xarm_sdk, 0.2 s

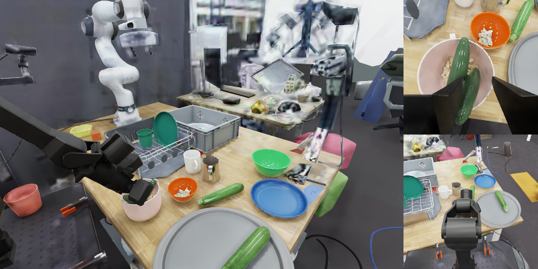R 343 -10 104, 54 11 -83, 33 -94 9, 43. Camera 235 -519 529, 51 74 -43, 81 -58 -4
arm.set_servo_cartesian([343.0, -10.2, 104.2, 173.9, -33.0, 22.5])
arm.set_gripper_position(426)

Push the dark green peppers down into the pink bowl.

arm.set_servo_cartesian([336.8, -12.0, 115.0, 173.7, -33.3, 22.5])
arm.set_gripper_position(422)
